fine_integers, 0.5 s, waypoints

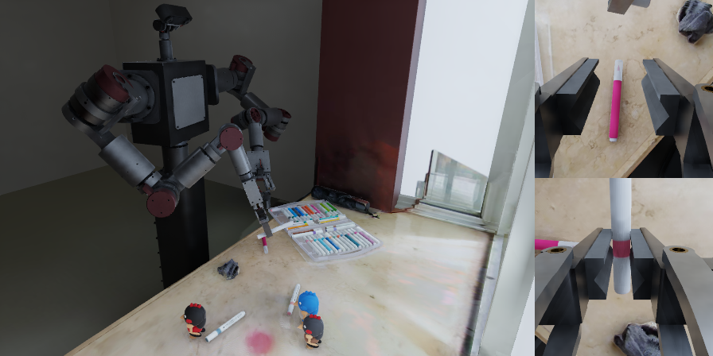R 384 -152 113, 32 10 -94, 51 -86 8, 12. L 327 -56 156, 28 -50 -82, -87 -49 0, 32. Camera 744 -1148 687, -32 88 -34, 94 34 0
38403,-15160,11295,-29684,-8329,-5316,1166,32737,-5644,15609,23594,-13774,7463,3177

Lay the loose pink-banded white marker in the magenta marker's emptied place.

37697,-13795,11133,-26972,-16077,-6339,0,32632,-5668,15382,23492,-13920,7524,3326
